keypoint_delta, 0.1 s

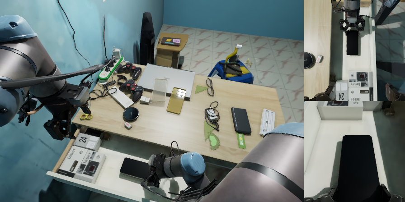R -11 827 231, -53 84 14, 26 0 97, 74. L -221 452 265, 10 99 -3, -26 0 -97, 88. Camera 762, 0 78 63, 100 -1 0

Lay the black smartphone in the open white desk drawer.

R499508501505501516496500485 L500500500
